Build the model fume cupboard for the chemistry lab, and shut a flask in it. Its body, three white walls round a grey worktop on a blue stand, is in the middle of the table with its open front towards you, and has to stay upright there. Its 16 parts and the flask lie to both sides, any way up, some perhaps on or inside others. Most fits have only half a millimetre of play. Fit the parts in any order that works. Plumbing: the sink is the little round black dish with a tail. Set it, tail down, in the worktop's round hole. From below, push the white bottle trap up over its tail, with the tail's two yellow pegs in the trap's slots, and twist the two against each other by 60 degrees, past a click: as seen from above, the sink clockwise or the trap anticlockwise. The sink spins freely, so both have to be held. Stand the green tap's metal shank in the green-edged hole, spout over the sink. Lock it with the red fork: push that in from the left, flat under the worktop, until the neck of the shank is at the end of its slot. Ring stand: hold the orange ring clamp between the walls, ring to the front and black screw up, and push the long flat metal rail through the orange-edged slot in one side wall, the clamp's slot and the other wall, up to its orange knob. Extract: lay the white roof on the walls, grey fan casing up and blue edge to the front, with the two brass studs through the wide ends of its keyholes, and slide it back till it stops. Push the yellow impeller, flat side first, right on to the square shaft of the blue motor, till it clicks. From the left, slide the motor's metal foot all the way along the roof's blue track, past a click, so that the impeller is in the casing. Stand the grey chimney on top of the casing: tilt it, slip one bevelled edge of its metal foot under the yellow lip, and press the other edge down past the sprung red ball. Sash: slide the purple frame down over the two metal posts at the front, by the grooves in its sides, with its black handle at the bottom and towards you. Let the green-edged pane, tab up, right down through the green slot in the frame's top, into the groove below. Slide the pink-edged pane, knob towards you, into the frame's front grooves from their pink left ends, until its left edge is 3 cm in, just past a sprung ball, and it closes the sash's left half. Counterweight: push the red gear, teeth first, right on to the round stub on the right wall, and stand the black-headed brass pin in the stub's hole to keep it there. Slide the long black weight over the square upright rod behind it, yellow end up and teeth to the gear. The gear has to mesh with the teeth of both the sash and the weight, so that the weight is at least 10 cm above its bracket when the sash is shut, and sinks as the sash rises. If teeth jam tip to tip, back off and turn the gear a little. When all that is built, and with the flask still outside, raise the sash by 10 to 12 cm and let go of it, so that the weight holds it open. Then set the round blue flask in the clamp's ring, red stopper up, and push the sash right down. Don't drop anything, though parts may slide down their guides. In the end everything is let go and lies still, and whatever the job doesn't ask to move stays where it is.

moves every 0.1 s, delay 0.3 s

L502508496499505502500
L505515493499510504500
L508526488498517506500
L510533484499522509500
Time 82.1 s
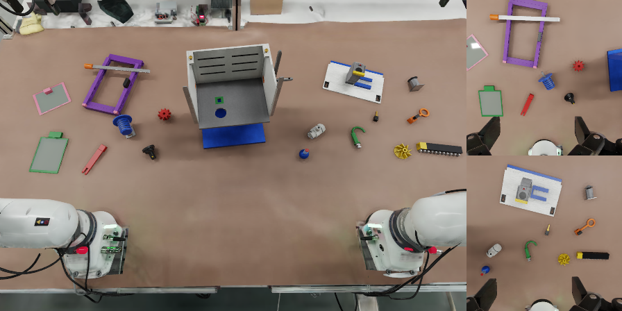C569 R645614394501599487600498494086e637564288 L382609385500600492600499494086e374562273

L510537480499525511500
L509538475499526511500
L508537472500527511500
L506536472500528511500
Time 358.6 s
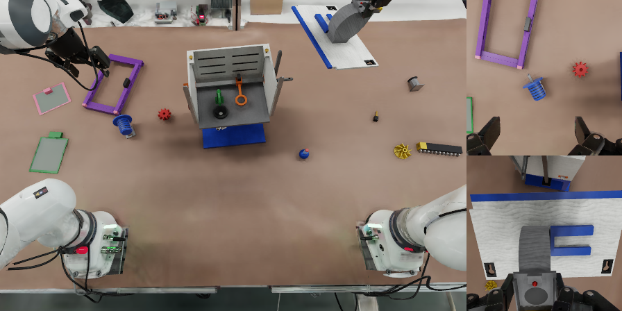C569 R579609392503600497464504593049e624566288 L393653374500600500600500500086e401567254

R464475492507471496490
R473482497506479496490
R471488500506480495490
R468492503507480495490
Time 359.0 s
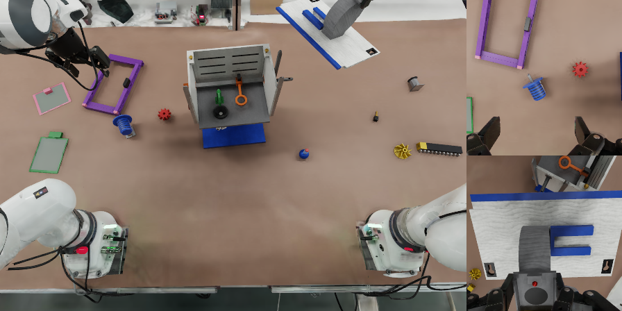C569 R569600387502600502439500580049e623565287 L393653374500600500600500500086e401567254

R469494505507481495490
R461496506507481496490
R457497508508480496490
R459497509508480497490
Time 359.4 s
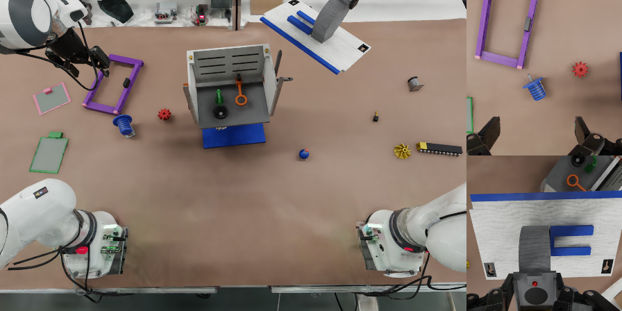C569 R560599383503600504426499567049e621566287 L393653374500600500600500500086e401567254

R456497509509480496490
R455497509509479496490
R458496509509480497490
R455495508509480497490
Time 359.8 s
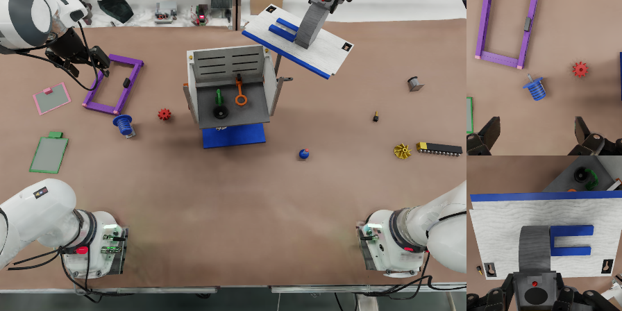C569 R549600382502600507416498555049e617567287 L393653374500600500600500500086e401567254

R454495508509479497490
R456495509509480497490
R453495508509480497490
R451496509509479497490
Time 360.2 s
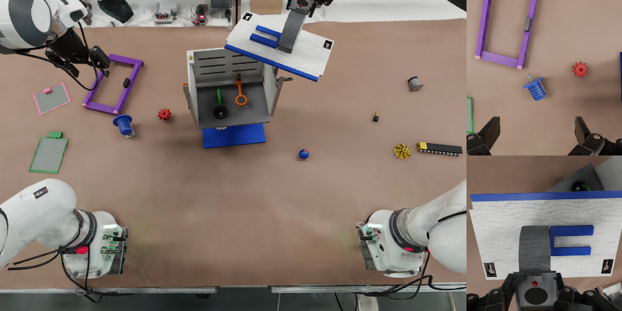C569 R537602380501599511408497538049e613569289 L393653374500600500600500500086e401567254

R453496509509480497490
R451496509510480497490
R451495509510480497490
R453495509509481497490
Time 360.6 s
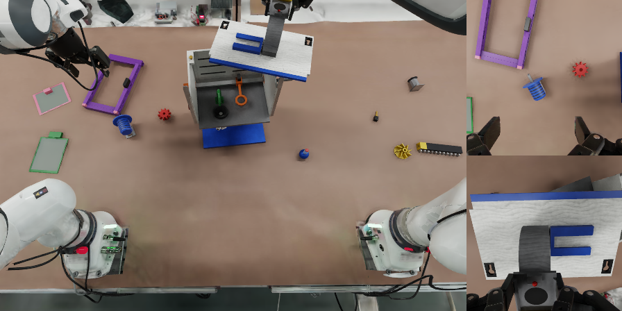C569 R524603378500599515402497520049e607571291 L393653374500600500600500500086e401567254

R459498509509483498490
R466501510508486498490
R474502510507489498490
R480500510507491499490
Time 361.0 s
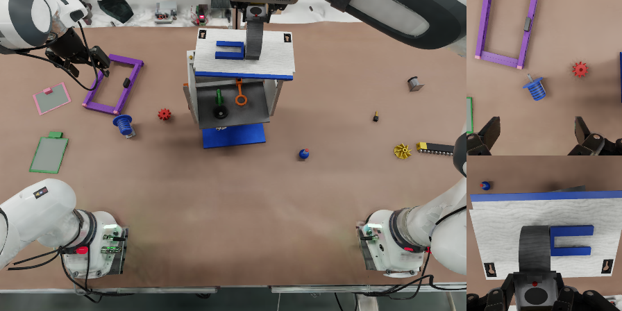C569 R511604377499598519400498502049e600576294 L393653374500600500600500500086e401567254

R486499511507493499490
R490499511506495500490
R494501510506496499490
R496503509505497499490
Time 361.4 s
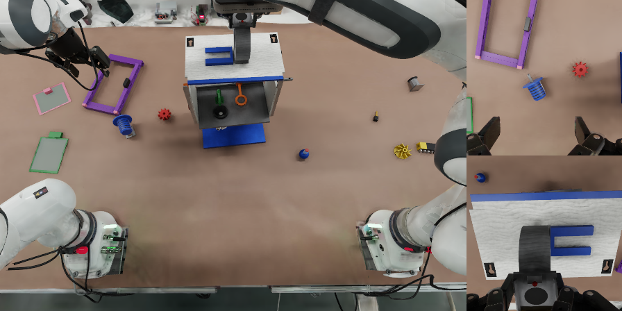C569 R504608377498598520400499493049e596579295 L393653374500600500600500500086e401567254

R497504508505497499490
R498505508505497499490
R499501507505497499490
R500498506505497499490
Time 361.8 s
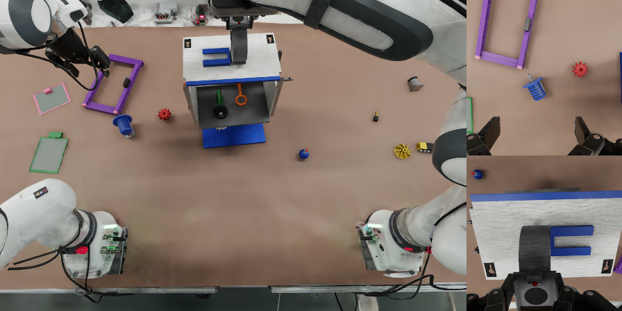C569 R502610378498598521400499492049e596579295 L393653374500600500600500500086e401567254

R501494506505497499490
R501492506505497499490
R501491506506497500490
R501491506506497500490
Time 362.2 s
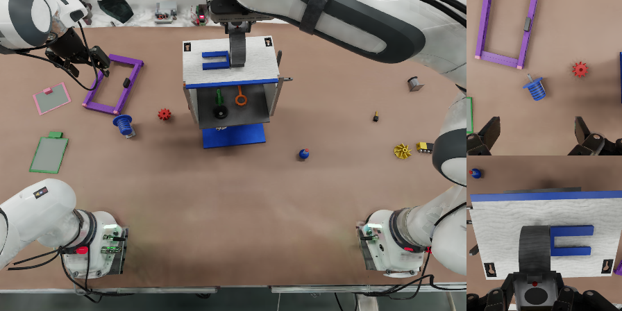C569 R502613378498598521400499492049e596579295 L393653374500600500600500500086e401567254

R502492503504498500490
R503495500
R503497500
R502499501
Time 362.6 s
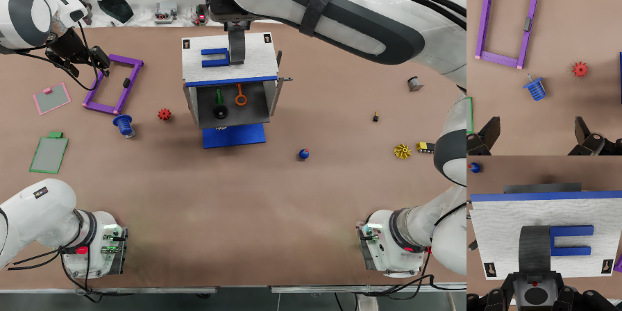C569 R501611379497597524400500491049e596579295 L393653374500600500600500500086e401567254

R501501501
R500502501
R499502501
hold
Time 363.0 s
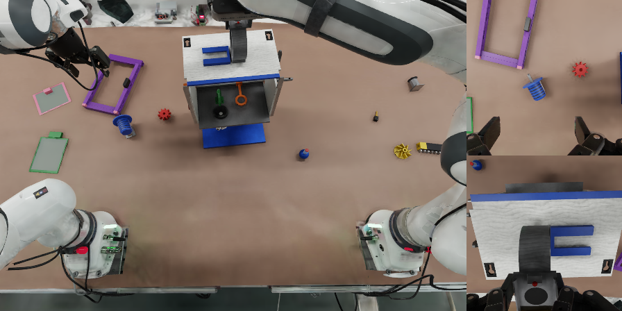C569 R502610379497597525401500490049e597578294 L393653374500600500600500500086e401567254

hold
hold
hold
R499504499
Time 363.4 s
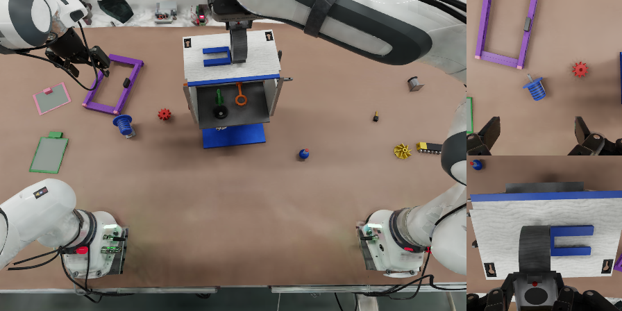C569 R502611379497597525401500490049e597578294 L393653374500600500600500500086e401567254

R499509498
R500514497
R502517496
R503513496
R504511496
R504509495
R504509496
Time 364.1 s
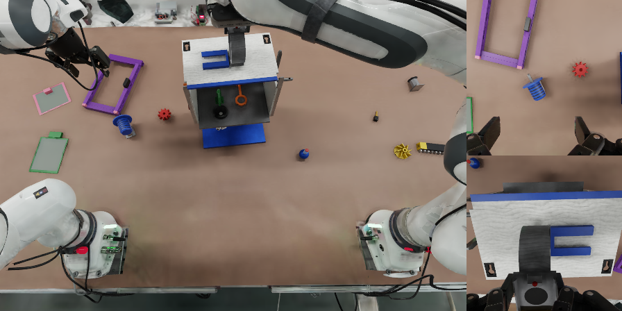C569 R501614379497597525401500488049e598577294 L393653374500600500600500500086e401567254

R504510496
R504510496
R504510496
R503508497
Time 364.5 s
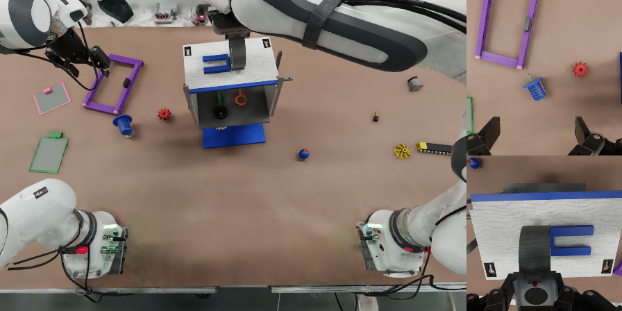C569 R502617379497597525401500488049e599576293 L393653374500600500600500500086e401567254

R503504497
R503501498
R503499499
R503499499
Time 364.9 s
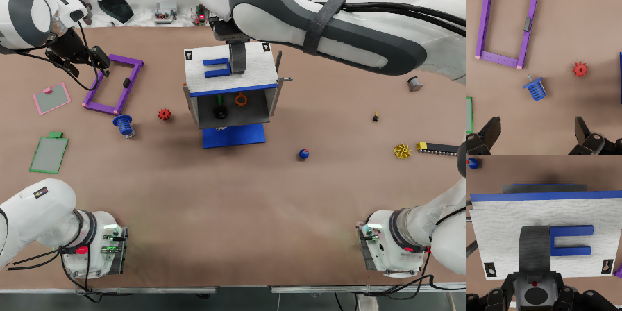C569 R502621378497597525401500487049e601575292 L393653374500600500600500500086e401567254

R502499499
R502500499
hold
hold
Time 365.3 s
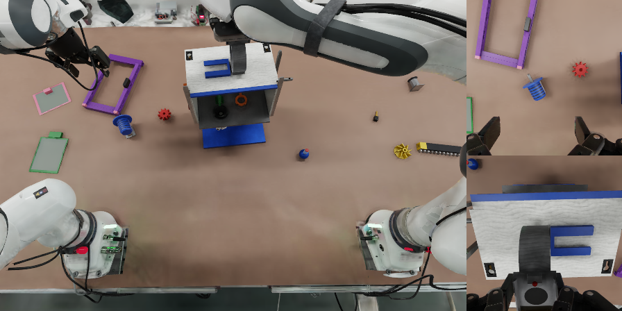C569 R502620378497597525401500489049e601575291 L393653374500600500600500500086e401567254

hold
hold
hold
R499502501
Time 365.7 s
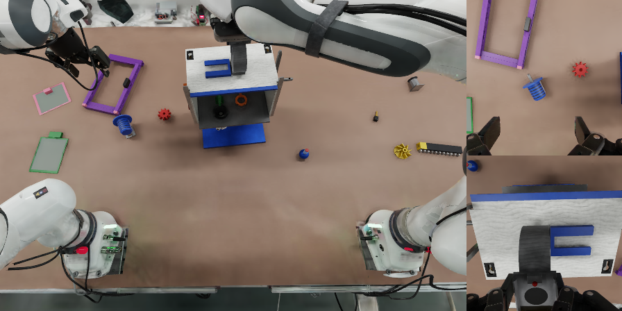C569 R503620377497597525401500490049e601574291 L393653374500600500600500500086e401567254

R499504501
R500504501
R500503500
R500503500
R500503500
R500503500
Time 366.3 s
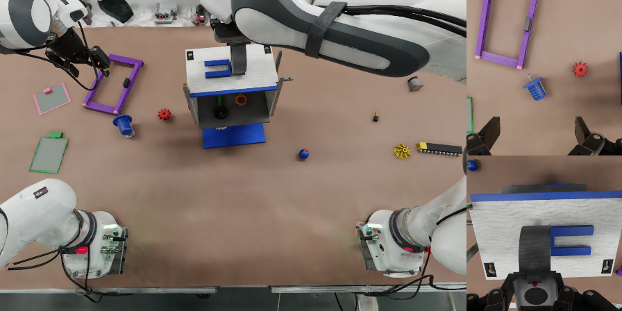C569 R502621378497597525401500490049e601574291 L393653374500600500600500500086e401567254

R500503500499500499490
R500504500
R500506501
R500508501
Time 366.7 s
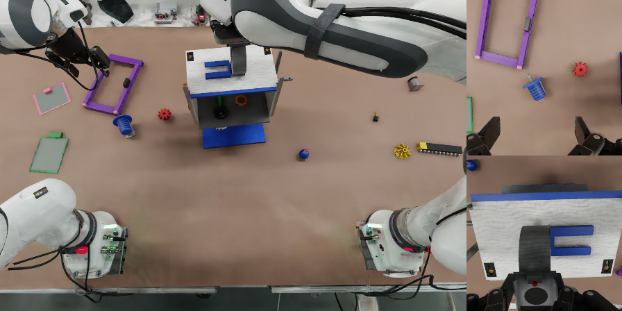C569 R502622378497597525401500490049e601574291 L393653374500600500600500500086e401567254

R500509501
R499508501
R499506501
R499503501
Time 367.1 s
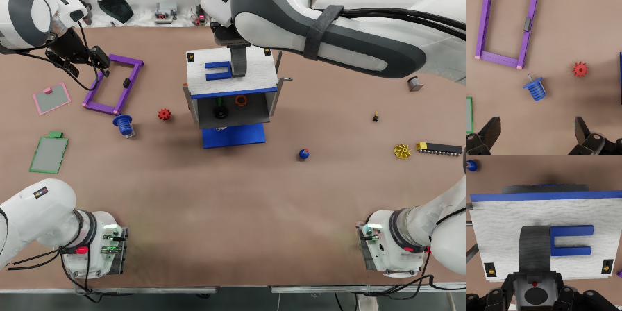C569 R503624378498597525401500490049e602574291 L393653374500600500600500500086e401567254

R499503501
R499503501
R499503501
R499503501
R499503501
R499503501
R499503501
R499503501
R499503501
R499503501
R500501501
R500500500
R500500500500500500514
R500500500500500500514
R500500500500500500514
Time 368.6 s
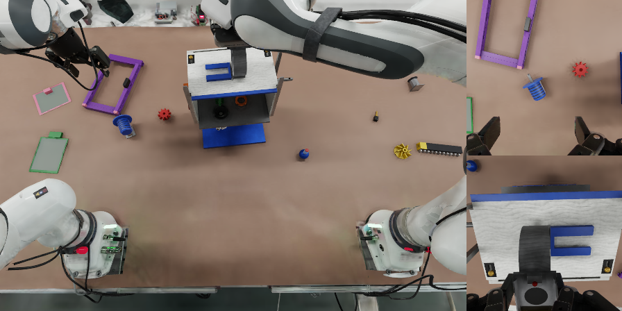C569 R503624378498597525401500490049e602574291 L393653374500600500600500501086e401567254

R500500500500500500510
hold
R499498499
R499498499
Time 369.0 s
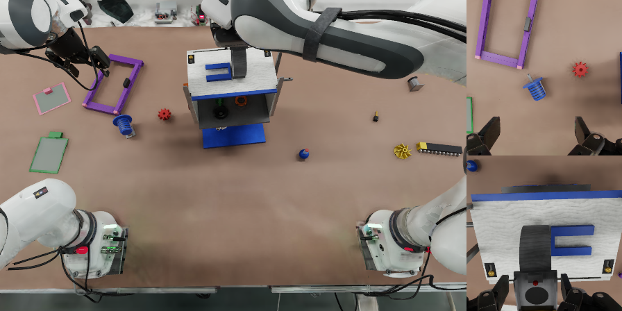C569 R503625378498597524401501490062e602574291 L393653374500600500600500501086e401567254

R499498499
hold
hold
hold
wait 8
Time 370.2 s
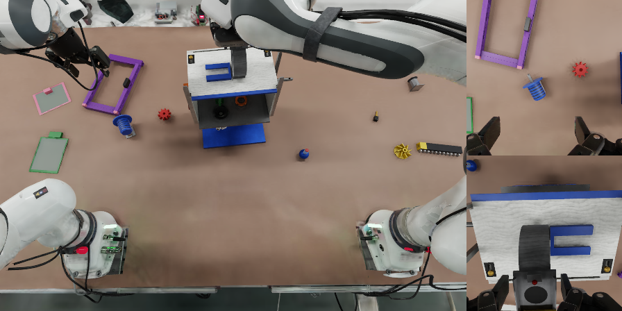C569 R502624378498597525401500490062e602574291 L393653374500600500600500501086e401567254

R501493498
R501486496
R501478494
R502473492
R502473492
R502476492
R501492486497500499487
R499506479495500498487
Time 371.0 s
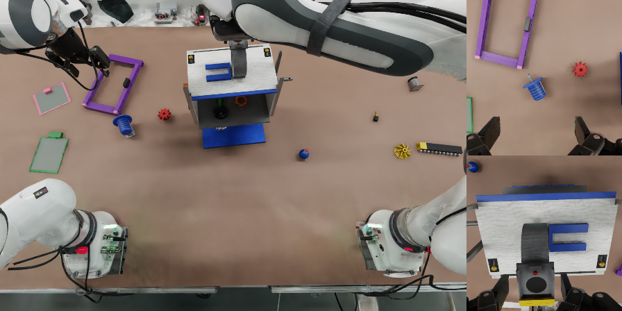C569 R503617376497597525400500490062e601574291 L393653374500600500600500501086e401567254

R498520469492500498465
R498528461490500498477
R499528462490500499478
R501530460489500499479
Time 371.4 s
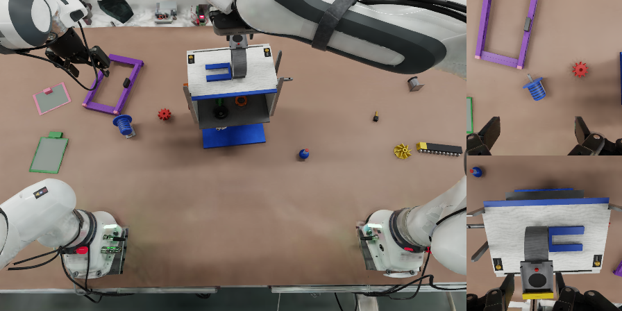C569 R503614373498597524400500490050e601574291 L393653374500600500600500501086e401567254

R503531458489500500487
R505529459489500500487
R506533460490500501486
R505536462491500501487
